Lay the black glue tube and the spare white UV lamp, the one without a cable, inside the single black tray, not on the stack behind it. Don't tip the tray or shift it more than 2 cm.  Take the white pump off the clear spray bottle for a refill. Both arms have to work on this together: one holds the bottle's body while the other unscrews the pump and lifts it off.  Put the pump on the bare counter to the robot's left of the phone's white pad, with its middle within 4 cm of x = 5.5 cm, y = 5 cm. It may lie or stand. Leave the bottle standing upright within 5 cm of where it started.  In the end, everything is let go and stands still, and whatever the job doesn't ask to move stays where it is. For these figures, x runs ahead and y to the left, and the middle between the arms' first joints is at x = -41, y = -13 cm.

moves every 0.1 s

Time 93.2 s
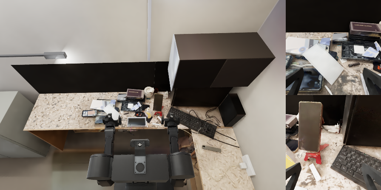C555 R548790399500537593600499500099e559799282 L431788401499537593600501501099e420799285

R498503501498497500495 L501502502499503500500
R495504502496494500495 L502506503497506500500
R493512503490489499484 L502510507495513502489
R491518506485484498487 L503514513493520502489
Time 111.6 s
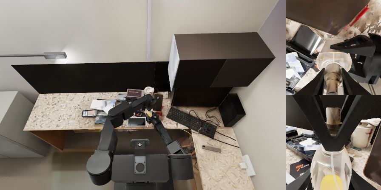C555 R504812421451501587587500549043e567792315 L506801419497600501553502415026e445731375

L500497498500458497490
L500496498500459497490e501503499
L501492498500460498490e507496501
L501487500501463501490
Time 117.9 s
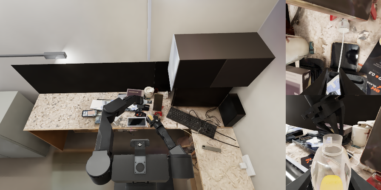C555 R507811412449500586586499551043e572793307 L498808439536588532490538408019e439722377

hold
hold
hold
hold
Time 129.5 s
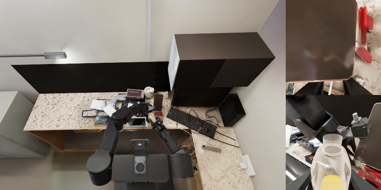C555 R511807405449500586586499551043e577792300 L516823433564570531496543410028e448740372

L480474501
L480469503501501497490
L480469503501501497490
L479471504
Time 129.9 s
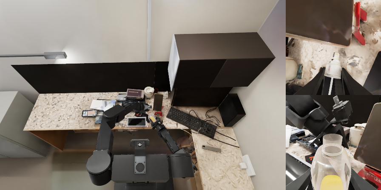C555 R511807405449500586586499551043e577792300 L507817433564570530495543410028e435736374

L479473504
L485477505
L490480505
L496485505
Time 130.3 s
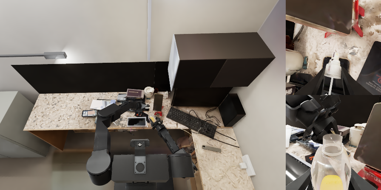C555 R511807405449500586586499551043e577792300 L502813432565570530495543410028e428733374

L498487505
L498488506e493499499
L498488506
L498490506501498498490
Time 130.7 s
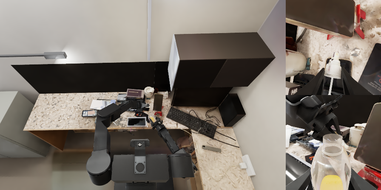C555 R511807405449500586586499551043e577792300 L503810433565569530495544410028e427733374

L496494504
L497495503
L499496502
L500497502
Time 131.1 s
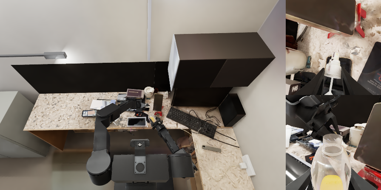C555 R511807405449500586586499551043e577792300 L501810433565569531496543410028e426733374

L500498501
hold
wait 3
L496499499499499499490
L491498497499497499490
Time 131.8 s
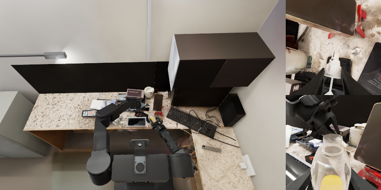C555 R511807405449500586586499551043e577792300 L501809434565569532498543410028e424732373

L480497493497491498490
L473496488495488497490
R498500503 L464497480493486495490
R497500505 L461500473492484493490
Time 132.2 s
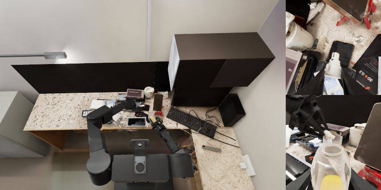C555 R511807405449500586586499551043e577792300 L489805433561569540516539409028e411733370

R493500511 L459501469492482492490
R490500517 L461501468493481492490
R487500522 L465503466494482490490e453524460
R486495527 L466505464494482489490e458525458
